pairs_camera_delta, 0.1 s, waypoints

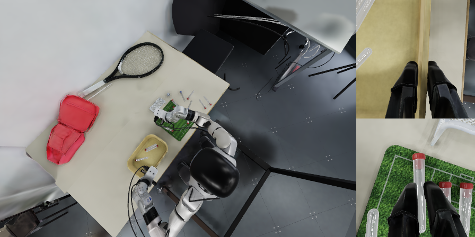R -108 -3 887, -50 3 87, 33 -92 22, 10. L -141 299 781, 24 -29 93, 83 55 -4, 5. Camera 880, 0 -24 -97

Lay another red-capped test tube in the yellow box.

R: position x=+2 y=-3 z=-26 rotation rx=+1.4 ry=-5.7 rz=+1.0 grip=-10 | L: position x=+0 y=+0 z=+0 rotation rx=-0.1 ry=+0.0 rz=-0.1 grip=-5
